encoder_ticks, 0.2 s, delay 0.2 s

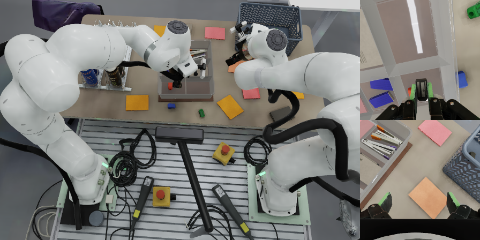R joints 20 -16 4 -156 3 172 -17, 475 -214 121, 47 19 -86, 59 -79 15, 88. L joints -36 2 -9 -132 2 133 47, 355 38 58, 0 0 -100, -100 5 0, 19. Camera -281 -1 1082, 41 2 -91, 6 -100 1
2275,1865,2090,273,2087,4010,1855,88,1634,2073,1942,552,2065,3561,2584,19

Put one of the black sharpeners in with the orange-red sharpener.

2275,1865,2087,284,2086,3993,1852,88,1633,2072,1943,550,2065,3559,2583,7
